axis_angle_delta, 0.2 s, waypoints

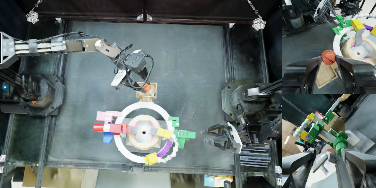R -177 -248 168, 3 100 -1, 62 -2 -78, 45. L -21 -15 272, -43 -68 -59, -87 49 8, 26. Camera -254 -10 1008, 27 1 -96, 4 -100 0

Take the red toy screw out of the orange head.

right position: 0.0 0.0 0.0; rotation: 0.06 1.00 0.03 0.1
left position: 2.0 1.0 -2.2; rotation: -0.64 -0.04 0.77 6.0; gripper: 0.0
